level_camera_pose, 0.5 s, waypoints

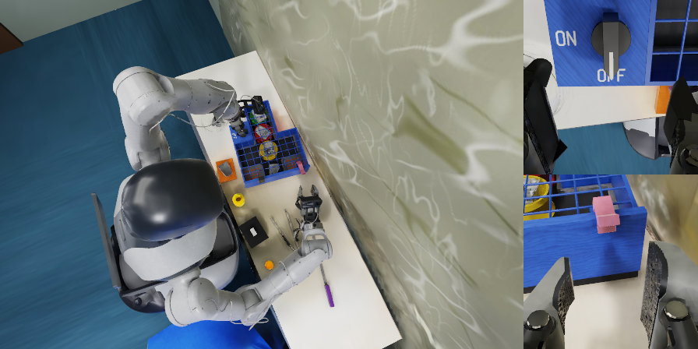R 184 1217 260, -10 14 99, 99 0 10, 41. L -75 1177 502, 20 98 5, 27 -1 -96, 60. Camera 1360, 1 97 25, 100 -1 0
R546804315490514599599500510041 L481794376520598505527499404060

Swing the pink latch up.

R546804315490512599599501510040
